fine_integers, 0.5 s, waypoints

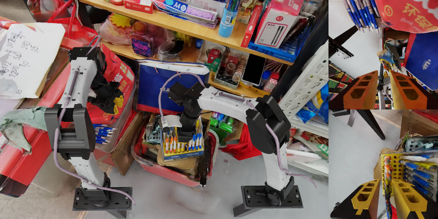R 216 24 63, -31 27 -91, 95 16 -27, 24. L 286 255 176, -18 -32 -93, 92 -38 -4, 22. Camera -158 87 959, 49 0 -87, -1 -100 0
21618,2439,6273,-18004,-20339,1,2367,28620,25464,17566,24315,16355,-4928,2204

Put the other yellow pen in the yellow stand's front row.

21685,1167,11287,-17757,-20619,-1424,2371,28846,26102,17498,24464,16454,-4576,2238
